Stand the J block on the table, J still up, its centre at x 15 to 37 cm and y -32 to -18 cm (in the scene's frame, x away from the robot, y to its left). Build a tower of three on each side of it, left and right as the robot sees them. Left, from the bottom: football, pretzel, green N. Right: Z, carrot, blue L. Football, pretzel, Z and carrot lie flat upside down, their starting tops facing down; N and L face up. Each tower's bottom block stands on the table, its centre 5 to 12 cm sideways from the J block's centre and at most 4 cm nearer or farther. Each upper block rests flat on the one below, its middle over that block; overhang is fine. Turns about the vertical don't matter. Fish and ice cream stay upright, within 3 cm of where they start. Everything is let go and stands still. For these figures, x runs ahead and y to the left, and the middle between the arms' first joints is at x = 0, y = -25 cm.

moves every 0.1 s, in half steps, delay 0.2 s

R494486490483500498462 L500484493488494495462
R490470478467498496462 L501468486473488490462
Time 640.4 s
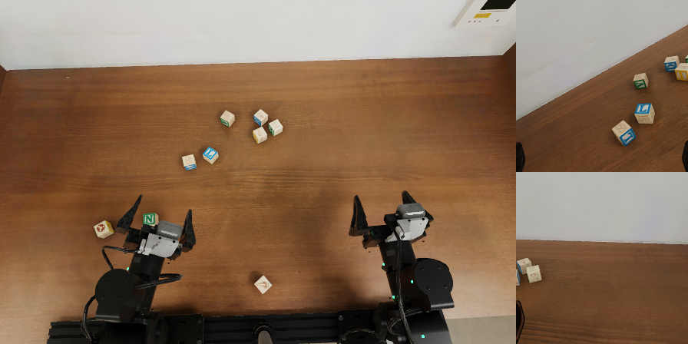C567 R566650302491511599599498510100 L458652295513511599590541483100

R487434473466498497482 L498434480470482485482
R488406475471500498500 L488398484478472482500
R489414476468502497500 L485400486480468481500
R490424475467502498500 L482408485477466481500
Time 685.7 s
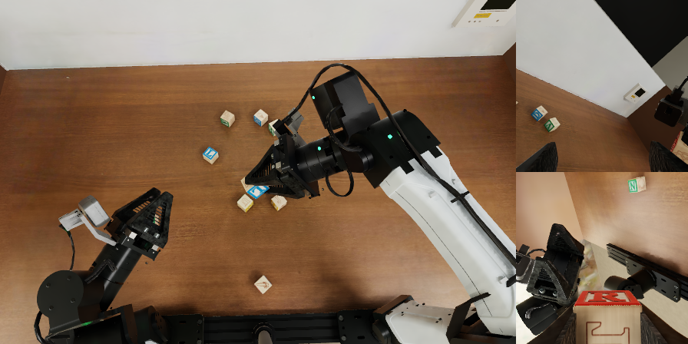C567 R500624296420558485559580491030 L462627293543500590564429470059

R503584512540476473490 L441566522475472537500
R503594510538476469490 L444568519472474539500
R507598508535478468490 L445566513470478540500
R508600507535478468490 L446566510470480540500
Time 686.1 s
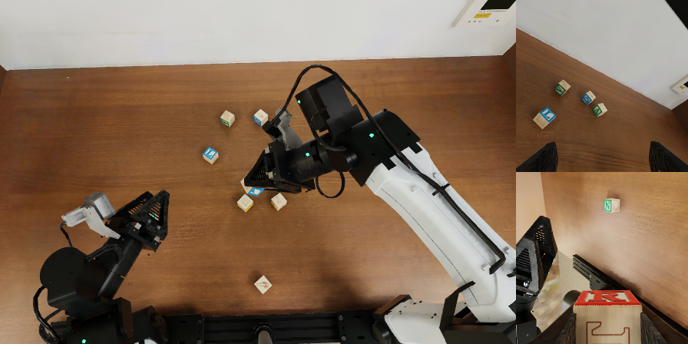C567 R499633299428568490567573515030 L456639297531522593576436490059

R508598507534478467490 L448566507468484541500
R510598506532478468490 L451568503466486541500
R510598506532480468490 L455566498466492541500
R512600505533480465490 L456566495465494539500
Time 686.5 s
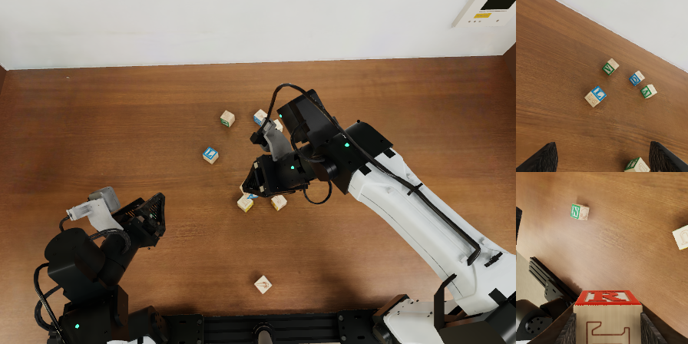C567 R498644300438578497572559536030 L449652297518545587586450508059

R513600502533480465490 L459564493465498539500
R515598503532480463490 L462562490464500537500
R518598503532480463490 L462560487463502535500
R518598503532480463490 L461558485463504535500
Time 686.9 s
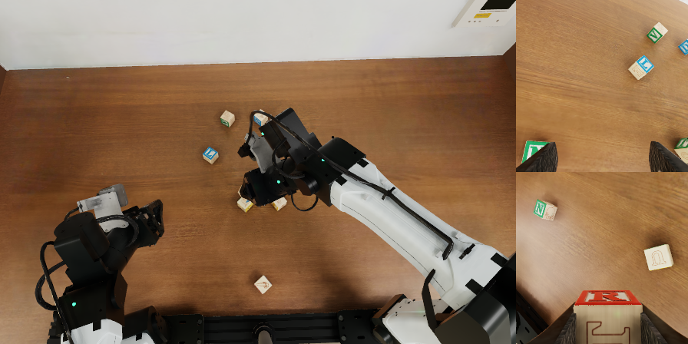C567 R497654302446584505574544551030 L445662296510563577592465517059

R519594501531482466490 L466552485463506533500
R521586500527484466490 L470542485468508528500
R524574498521488469490 L473534485473506525500
R524556498514492476490 L479518491483504519500
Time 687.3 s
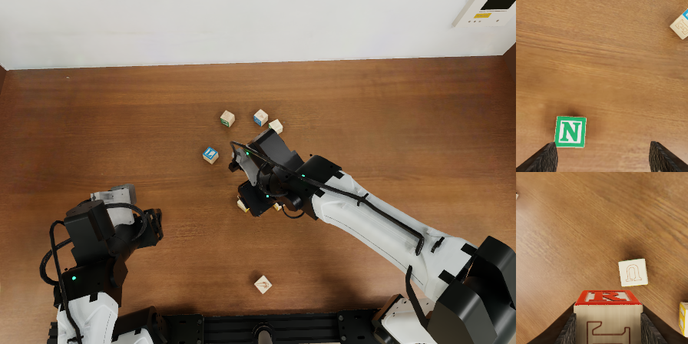C567 R496665303456589515572524565030 L442672294504579561596481519059

R522550494511494480490 L483516491486504515500
R519548493511494482490 L486516492486504512500
R520550491509494483490 L487516494486504512500
R522550490508494482490 L489516493488504511500
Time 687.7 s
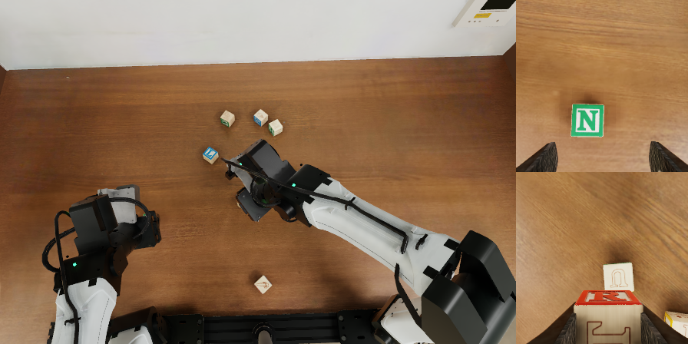C567 R496670304462590522570513570030 L440676292500585552598490516059

R522548490508494482490 L489516493487502510500
R519546489508494482490 L488516491487502510500
R519546489506494483490 L489514493487502510500
R521540488503496485490 L492508493491500508500
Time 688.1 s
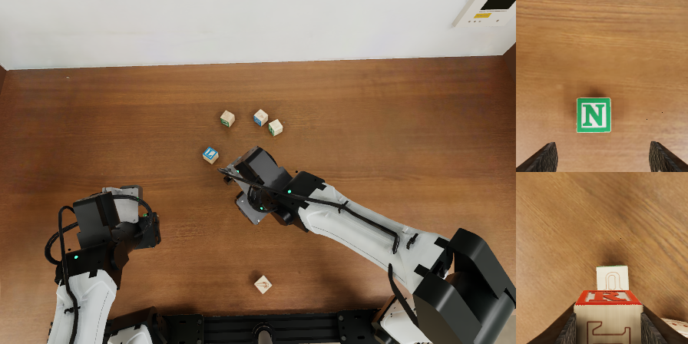C567 R496674305465590525568506573030 L439679291498588547599495514059

R521534488500498488490 L493504495495500507500
R521528488498500489490 L494502497
R520528486499500491490 L494502497
R518528487499500491490 L494502497
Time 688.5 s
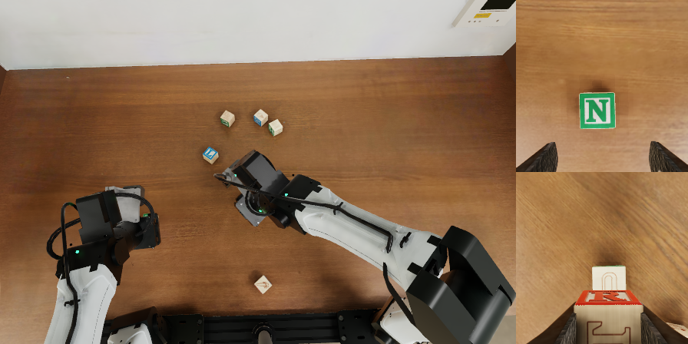C567 R496676305467590527567502574030 L438680290497590543599498513059

R520526486497500490490 L494502497
R515518489498500492490 L496502498
R509512495
R506510494
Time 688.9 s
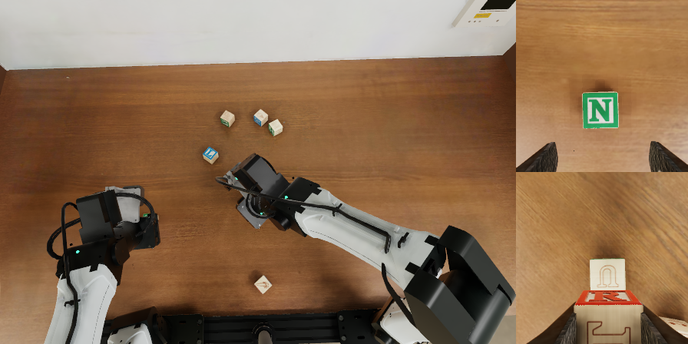C567 R498678304469591527567501574030 L438680290495590543599499513059

R504506495
R502504496
hold
hold
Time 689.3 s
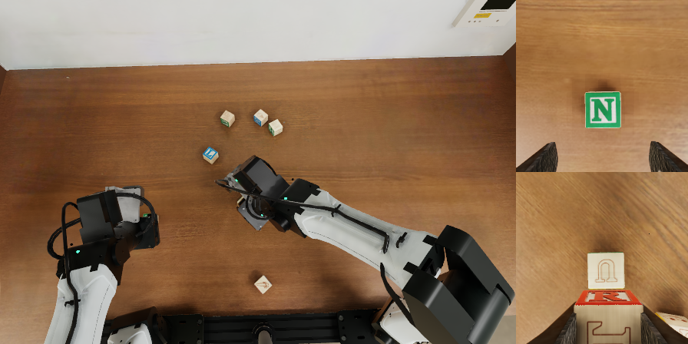C567 R499679303470592527567500574030 L438680290494590543599500513059

hold
R483506514 L500514507
R467514531 L499528514
R467506531 L499528510
R469492530506500506490 L501540502
R473484525508500509490 L501548502
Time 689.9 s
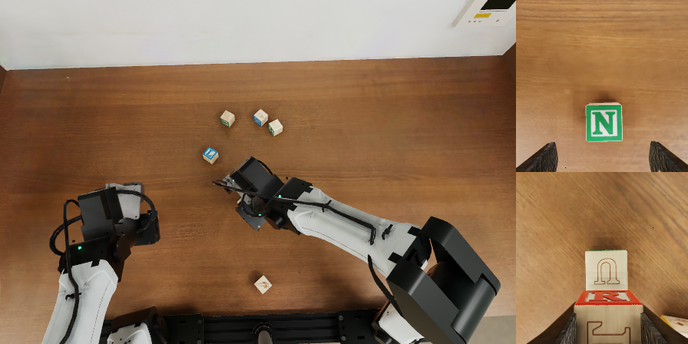C567 R498685304474594523567500574030 L437681293494589545599500513059

R473488525508500509490 L503556498494498497500
R476492523507500508490 L506556490491498496500
R479488519507500508490 L505542485491498496500
R480486518506500506490 L505538485492498498500
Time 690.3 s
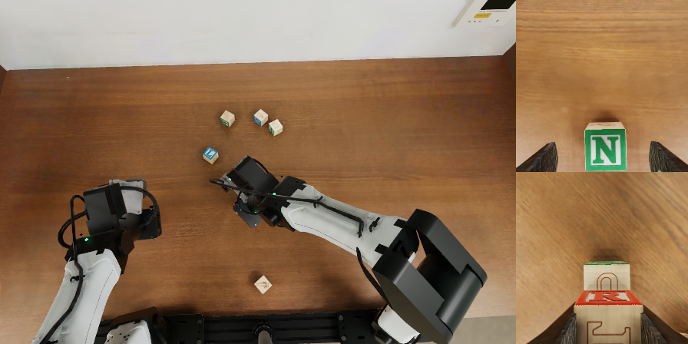C567 R497686305473593524567500574030 L436685297494589546599500512059

R482486517506500506490 L504536486494498497500
R484490516504500507490 L504538486494498497500
R484490516504500507490 L504540484492498498500
R486492515504500507490 L504538486494498497500
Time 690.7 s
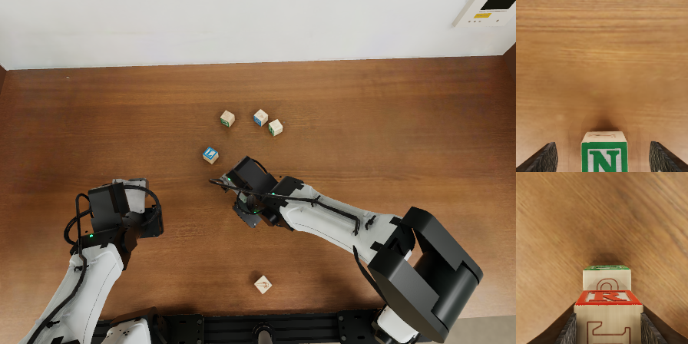C567 R496687306473593525567500574030 L436688298494589545599500512059

R486496512503500505490 L504538484494498497500
R488496511 L505532481492498498500
R490494510 L506526478492498498500
R490494510 L504522479494498497500
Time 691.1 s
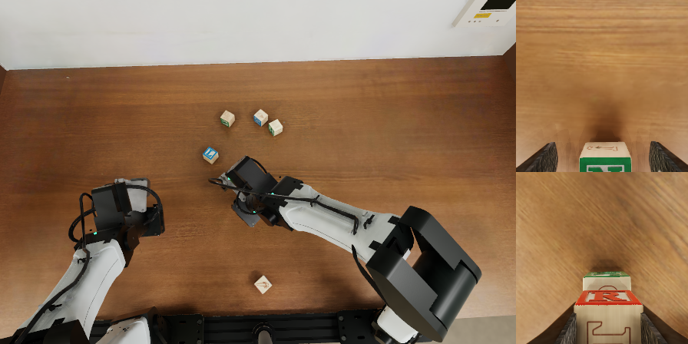C567 R495687306472593525567500574030 L436690299494589546599500513059

R490494510 L504520479494498497500
R490494510 L505520481494498497500
R490494510 L505520481494498497500
R492494509 L503516485
R495496507 L501510490
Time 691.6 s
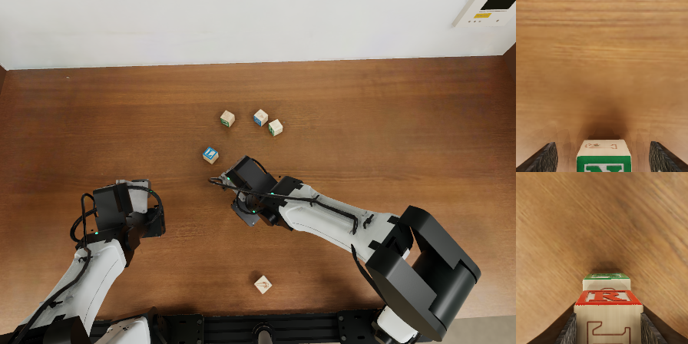C567 R495687307472592526567500574030 L436692298494590544599500513059

R497496506 L500504496
R498496504
R497496502
R498496501
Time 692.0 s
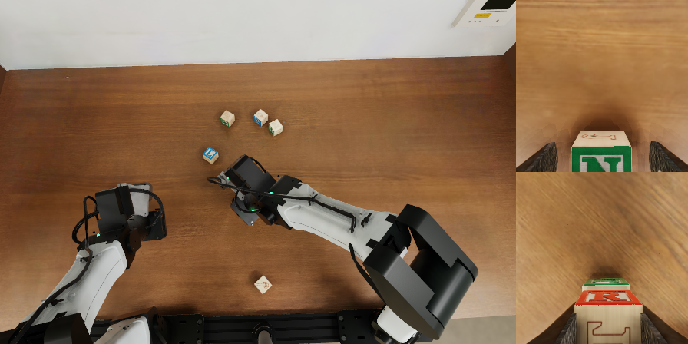C567 R494687307471592526567499574030 L437693297495590542599500513059

R498496501
R498496501
R498496501
R498496501
R498496501
R498496501
R498496501
R498496501501500502531 L500500500500500500461
R498496501501500502531 L500500500500500500461
R500498500500500500518 L500500500500500500481
L500500500500500500491
L500500500500500500491
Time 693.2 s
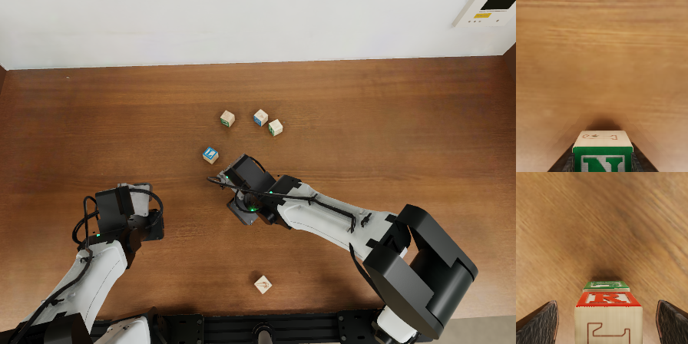C567 R494686308471592527567499574059 L437693297495590542599500513030

L500500500500500500491
R501470497 L500466504
R501440497 L498432508
R497398502 L518402520505512501490
R492364507507500508500 L536384542515522503490
R501374534510504510500 L558394548518528503490
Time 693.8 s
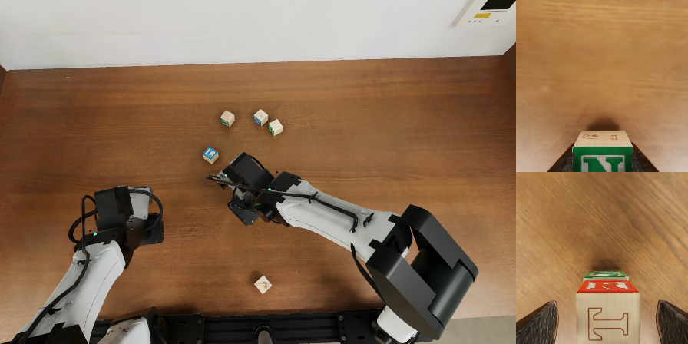C567 R495684306475594523567499575059 L438691293496593536599499513030

R516402555510508510500 L570412541515530503490
R528442556505510504500 L565432532513524502490
R538470561501510502500 L563438528512522500490
R535486568501508502500 L565438529512520500490
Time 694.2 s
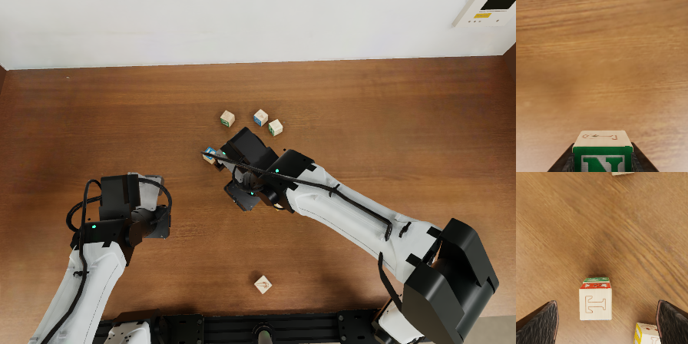C567 R496665313472592528570499572059 L449679296503592538600499496030

R537502571500508500500 L566438531513520502490
R540522569495508496500 L568442530513520502490
R539530568495506496500 L569446527512518500490
R536528567496506498500 L570452524509518499490
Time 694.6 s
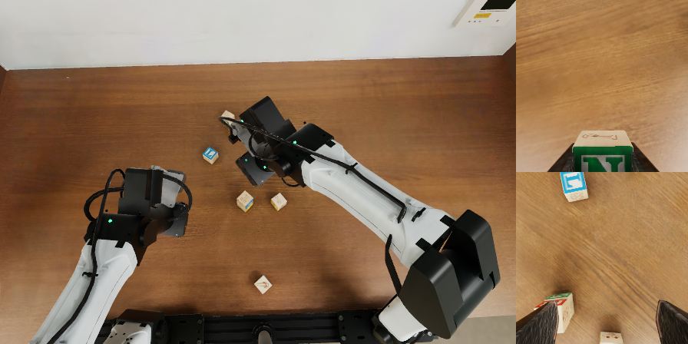C567 R501662324472591531574499568059 L459675297508592538599499484030

R536530567496506498500 L572456525507518500490
R534530571497508499500 L574460524507518500490
R533534569497508499500 L574462524507518500490
R535540568497508499500 L575466521506518499490
